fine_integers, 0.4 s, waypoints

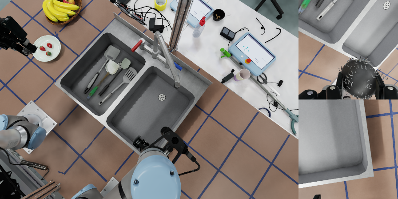R 425 -294 425, -1 0 -100, -11 -99 0, 88. L 428 234 534, 3 -52 -85, 63 -65 42, 38. Camera 492 -229 976, 13 12 -98, 64 -77 -1
42477,-29393,42469,31354,-1661,-191,8842,42795,23417,53412,24521,8871,-2121,3825

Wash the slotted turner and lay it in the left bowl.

42325,-29729,42883,31356,-1660,-140,8811,42784,23428,53408,24516,8891,-2118,0
